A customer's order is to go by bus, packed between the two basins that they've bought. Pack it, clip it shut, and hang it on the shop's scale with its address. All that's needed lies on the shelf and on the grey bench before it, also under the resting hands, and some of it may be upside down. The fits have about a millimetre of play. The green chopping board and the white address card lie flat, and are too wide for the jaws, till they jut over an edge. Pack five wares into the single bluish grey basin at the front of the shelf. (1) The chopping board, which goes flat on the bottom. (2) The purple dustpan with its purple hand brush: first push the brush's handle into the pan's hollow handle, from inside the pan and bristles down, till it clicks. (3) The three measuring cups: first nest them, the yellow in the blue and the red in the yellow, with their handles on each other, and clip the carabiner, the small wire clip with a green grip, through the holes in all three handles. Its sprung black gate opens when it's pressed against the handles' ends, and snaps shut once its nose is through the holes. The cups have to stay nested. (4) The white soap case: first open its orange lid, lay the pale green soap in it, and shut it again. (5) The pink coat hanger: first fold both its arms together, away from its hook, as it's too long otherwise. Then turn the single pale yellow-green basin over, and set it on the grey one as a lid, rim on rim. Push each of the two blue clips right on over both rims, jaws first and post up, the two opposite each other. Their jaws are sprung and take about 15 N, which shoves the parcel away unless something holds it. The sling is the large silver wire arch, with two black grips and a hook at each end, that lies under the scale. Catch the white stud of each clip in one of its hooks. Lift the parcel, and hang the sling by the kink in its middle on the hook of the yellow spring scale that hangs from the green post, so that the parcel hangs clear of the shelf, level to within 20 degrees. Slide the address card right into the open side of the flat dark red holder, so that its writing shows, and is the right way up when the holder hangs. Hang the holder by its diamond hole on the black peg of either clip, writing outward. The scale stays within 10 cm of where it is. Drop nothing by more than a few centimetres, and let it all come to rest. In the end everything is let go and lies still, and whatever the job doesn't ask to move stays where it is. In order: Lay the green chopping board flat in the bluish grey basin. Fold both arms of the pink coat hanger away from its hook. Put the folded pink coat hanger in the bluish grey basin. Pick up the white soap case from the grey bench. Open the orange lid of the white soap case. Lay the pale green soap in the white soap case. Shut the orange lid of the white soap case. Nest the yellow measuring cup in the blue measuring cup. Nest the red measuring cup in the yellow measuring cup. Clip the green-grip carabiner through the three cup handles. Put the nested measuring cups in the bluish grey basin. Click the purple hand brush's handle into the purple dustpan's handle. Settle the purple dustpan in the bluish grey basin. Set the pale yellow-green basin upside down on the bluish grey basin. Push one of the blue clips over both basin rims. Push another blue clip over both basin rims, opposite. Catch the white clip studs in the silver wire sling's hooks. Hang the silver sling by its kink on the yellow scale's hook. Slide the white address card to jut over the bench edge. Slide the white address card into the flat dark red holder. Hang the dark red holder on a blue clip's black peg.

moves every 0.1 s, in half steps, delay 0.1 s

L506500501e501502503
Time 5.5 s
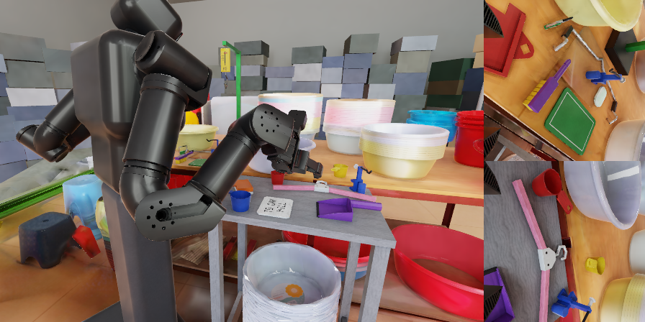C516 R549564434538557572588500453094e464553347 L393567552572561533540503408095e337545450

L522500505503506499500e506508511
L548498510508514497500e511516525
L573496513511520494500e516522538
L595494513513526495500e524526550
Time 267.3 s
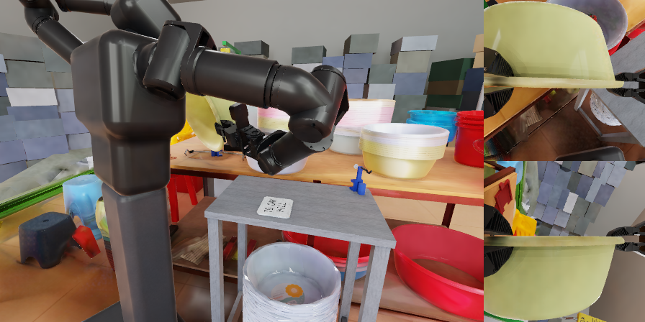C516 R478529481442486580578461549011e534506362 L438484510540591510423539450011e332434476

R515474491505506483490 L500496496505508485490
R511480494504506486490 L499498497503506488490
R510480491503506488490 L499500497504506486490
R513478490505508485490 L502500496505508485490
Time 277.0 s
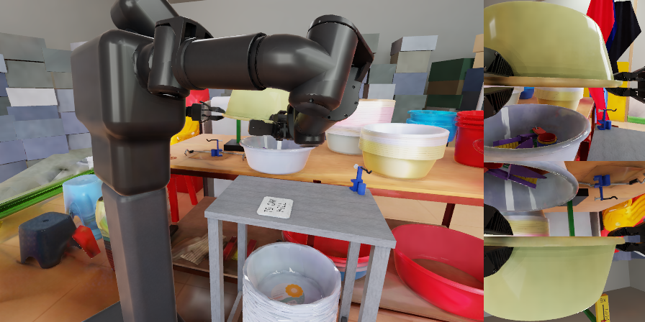C516 R530528485486501599507400502011e530494348 L482526531599506486493600498011e342495528

R513512510502500496490 L517518516
R508510506 L514516513
R508512506 L512514512501500498490
R512514507501500498490 L518518514
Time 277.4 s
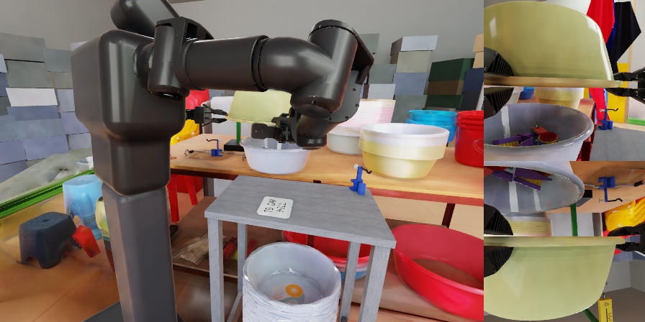C516 R533530487487500599506400501011e531495350 L485528533599504485495600498011e346498530

R510512507 L514516513
R509512509499500497490 L514514513501498498490
R513514510 L517518516
R510512507 L514516513
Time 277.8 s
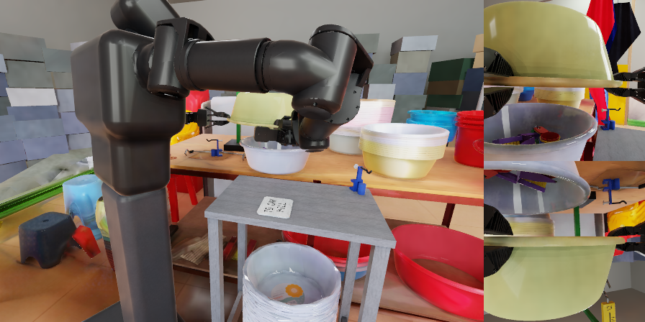C516 R536533488487500599504400501011e532496353 L488532535599503485496600498011e349500531

R508512506501500498490 L514516513501500498490
R511514509 L517518516
R509514509 L513516515
R509512509501500498490 L513514515501500498490
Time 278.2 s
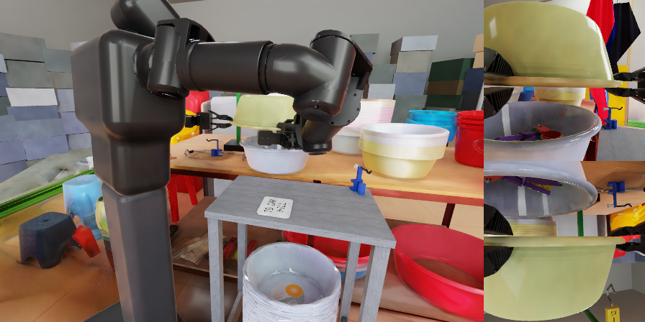C516 R538536490488500599504400501011e533497355 L491534536599502485497600499011e353503533

R511514509 L517518516
R510512507 L514516513
R510512507499500497490 L514514513
R511514509 L516516514
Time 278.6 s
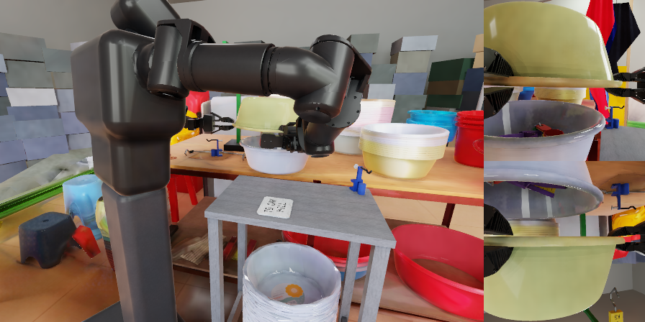C516 R541538491488500599502400500011e534498358 L494537538599501484498600499011e357505534

R509514509 L516516514501500498490
R508514506 L514514513
R508512506 L512514512
R508512508501500498490 L512512512
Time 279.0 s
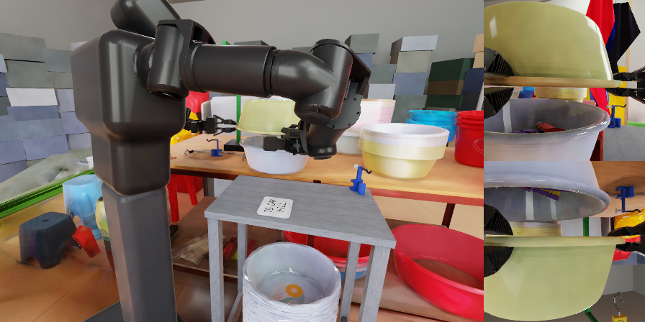C516 R544541493489500599502400501011e535499360 L497540540599501483499600499011e361507535

R506510507 L510510511
R507510505 L509510510
R505508504 L509510510
R505508504 L509508510
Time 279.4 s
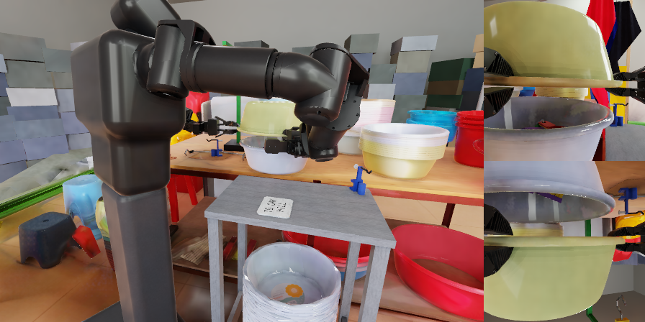C516 R545542494489500599501400500011e535500362 L499542541599501483499600499011e363508535

R505506504 L509508510
R503506503 L507508510
R503506503 L507506510
R500504504 L505506509
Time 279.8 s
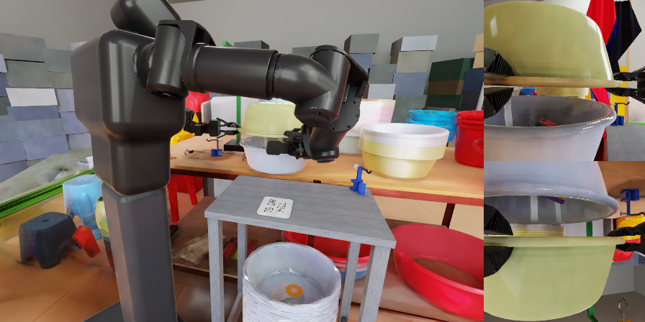C516 R547544494489500599501400500011e536500364 L500543541599501483499600499011e365509535

R500504504 L505504509
R501504503 L505506509501498498490
R503506503 L505506509
R503506503 L507506510
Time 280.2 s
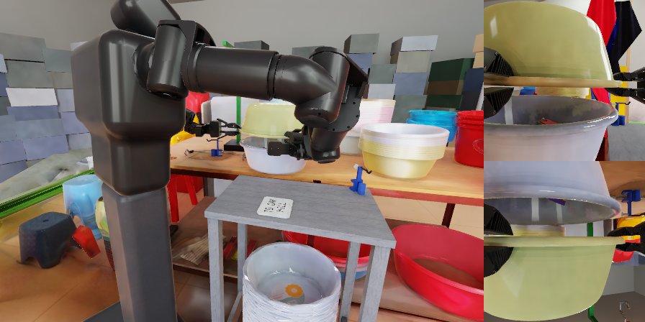C516 R547545495489500599501400500011e536501365 L501544542599500483500600499011e366510535

R503504503 L507506510
R501504503 L507506510
R500504504 L507506510
R502506505501500498490 L507506510
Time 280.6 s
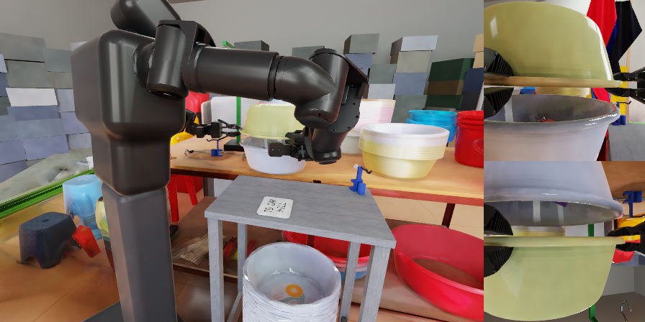C516 R548545495489500599501400500011e536501366 L502545542599500483500600499011e368510535

R500504504 L505506509
L503502508
L502502505
L502500505
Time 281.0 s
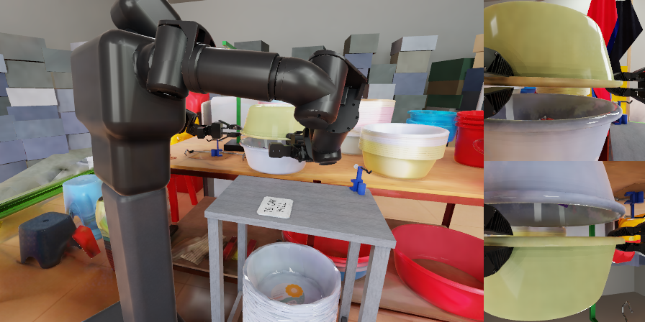C516 R549546496489500599500400500011e536502366 L502546543599500483500600500011e369511536

L502500505
L502500505
L502500505
L502500505
L500500504
L500500504
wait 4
R496508498497502503490 L501510503497502501490
R495516496494502504490 L501518503494504504490
R496520494493504506490 L502522501493504506490
R496522494493504506490 L504522502494504504490
R500514496 L502512501
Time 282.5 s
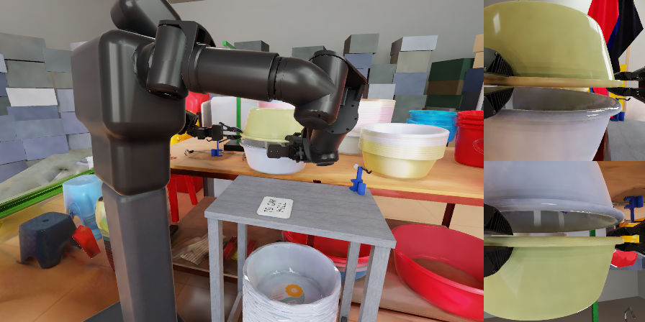C516 R548549495491504600503400504011e536502366 L503551544598502481497600495011e371512536

R501506498
R500504504500498496514 L503498499508498506514
R500504509498496490505 L503498497516496509505
R504504506484498493507 L502494496513498519506
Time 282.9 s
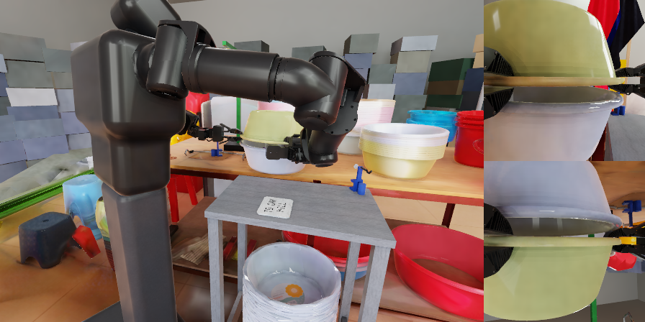C516 R546550496488505599500400505017e536501366 L504551544598507483493600500017e371511536

R515504500469502495500 L499500497509500530500
R514500498466504494507 L496498498506500531507
R513500495466504494506 L496496498506500531507
R511500494467502496512 L497496501508500532512
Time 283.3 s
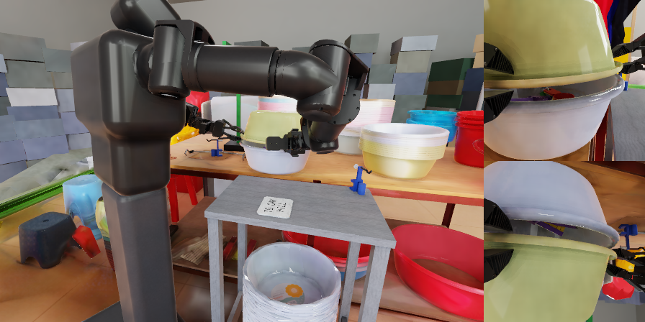C516 R546552497489530595496404529023e537497365 L503552543594530484470595504022e369506537

R512500497469502497509 L497496503508500532510
R512500497467504494514 L496498505507500529514
R511500496467504494510 L497498503507500529510
R509498495469502497516 L497496501506500531515
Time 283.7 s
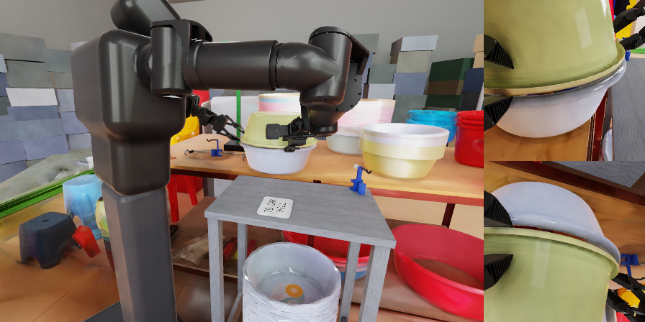C516 R546553496490553584493415552037e537492366 L502553544584553486448585508036e370502538

R511498494469502497511 L497496501506502531511
R515492491482504496507 L492492503504502517508
R516486488496504498500 L489488506
R513492481 L482494507
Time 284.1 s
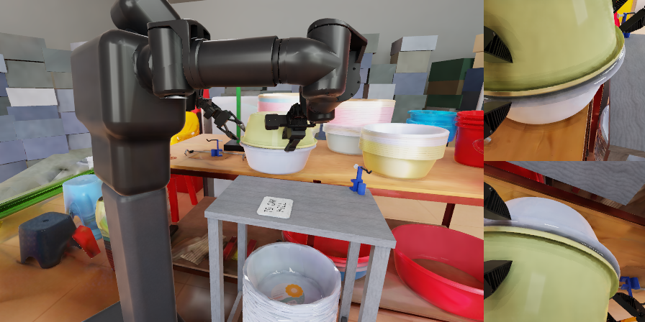C516 R546552494491564576492423563048e538489368 L501552544576564486437577511047e373500539

R514492482 L482492505e482504496
R511494485 L485492504
R513494486 L485496504
R512494488 L486498502
